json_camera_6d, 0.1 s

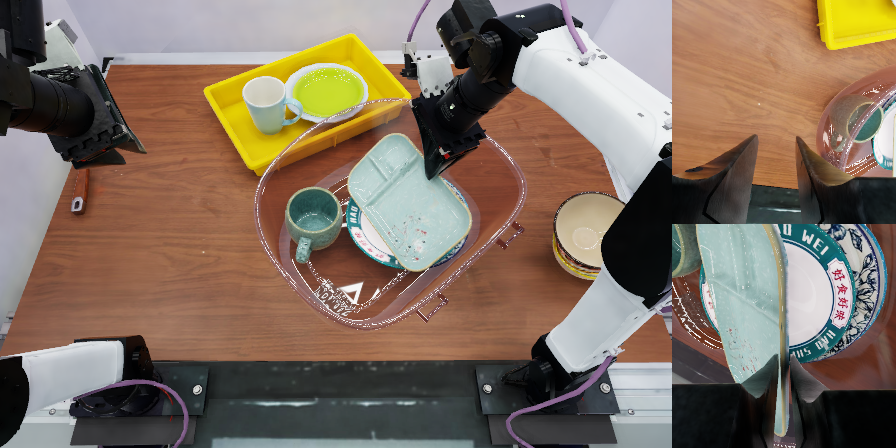R 150 -88 686, -32 34 88, 84 -33 43, 8. L -281 -102 594, 6 -8 99, 90 -42 -9, 29. Camera 722, -1 -51 -86
{"right": {"position": [0.150, -0.088, 0.686], "rotation": [-0.434, -0.882, 0.183, 0.842, -0.325, 0.430], "gripper": 0.008}, "left": {"position": [-0.281, -0.102, 0.594], "rotation": [-0.423, -0.905, -0.046, 0.904, -0.418, -0.089], "gripper": 0.029}}

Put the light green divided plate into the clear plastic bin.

{"right": {"position": [0.154, -0.063, 0.726], "rotation": [-0.455, -0.874, 0.168, 0.814, -0.332, 0.476], "gripper": 0.000}, "left": {"position": [-0.281, -0.101, 0.594], "rotation": [-0.422, -0.906, -0.046, 0.905, -0.417, -0.089], "gripper": 0.028}}
